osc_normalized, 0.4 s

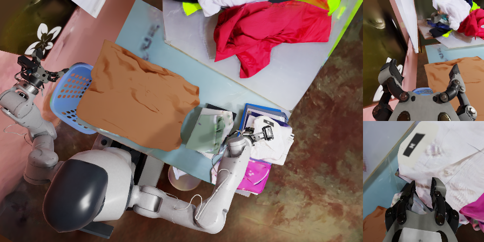R 438 -645 188, 36 -45 -82, -79 -61 -1, 39. L 454 339 380, 92 -27 -27, -28 -96 -1, 121. Camera 489 -197 1419, -10 -5 -99, 35 -94 2

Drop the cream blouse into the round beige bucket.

[0.008, 0.004, -0.002, 0.003, -0.008, 0.001, 1.00, 0.000, 0.000, 0.000, 0.000, 0.000, 0.000, -1.00]
